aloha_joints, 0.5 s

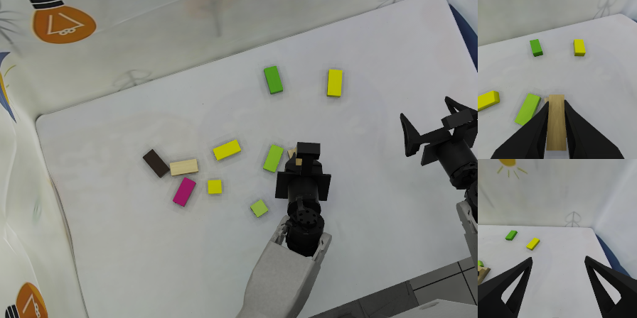R joints 31 -4 -2 125 -4 -25 -1, 442 -248 145, 93 -1 -37, 0 -100 1, 89. L joints -2 26 -44 -110 35 36 -29, 455 -7 45, 70 -31 -65, -41 -91 0, 24. Camera 295 185 1251, 17 -6 -98, -35 -94 0
[-0.041, 0.456, -0.764, -1.912, 0.607, 0.623, -0.506, 0.27, 0.549, -0.075, -0.037, 2.177, -0.073, -0.442, -0.009, 0.99]

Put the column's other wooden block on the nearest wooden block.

[-0.042, 0.449, -0.765, -1.907, 0.602, 0.620, -0.520, 0.00, 0.549, -0.075, -0.037, 2.177, -0.073, -0.442, -0.009, 0.99]
